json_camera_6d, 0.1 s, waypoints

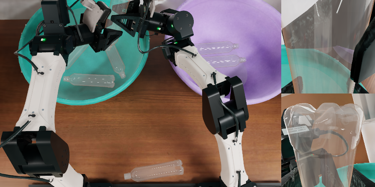R -69 -230 675, -96 -16 -22, -2 -77 64, 50. L -81 -199 718, 75 -32 57, 59 72 -36, 49. Camera 900, -2 -37 -93
{"right": {"position": [-0.069, -0.230, 0.675], "rotation": [0.270, -0.622, -0.735, -0.018, -0.767, 0.642], "gripper": 0.050}, "left": {"position": [-0.081, -0.199, 0.718], "rotation": [0.296, -0.613, -0.733, 0.589, 0.721, -0.364], "gripper": 0.049}}

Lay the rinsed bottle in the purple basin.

{"right": {"position": [-0.069, -0.230, 0.675], "rotation": [0.272, -0.628, -0.729, -0.021, -0.761, 0.648], "gripper": 0.007}, "left": {"position": [-0.081, -0.199, 0.718], "rotation": [0.302, -0.617, -0.726, 0.587, 0.721, -0.368], "gripper": 0.070}}
